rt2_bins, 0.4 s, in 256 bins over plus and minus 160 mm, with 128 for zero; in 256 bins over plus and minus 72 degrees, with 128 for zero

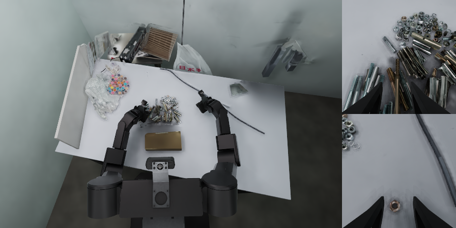R 562 -231 34, 52 38 -76, 58 -81 -1, 40. L 513 113 54, 58 -48 -66, -64 -77 -1, 38. Camera -5 -43 1144, 41 1 -91, -3 -100 -2

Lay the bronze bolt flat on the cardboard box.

0 128 128 128 128 128 128 182 128 128 128 128 128 128 198
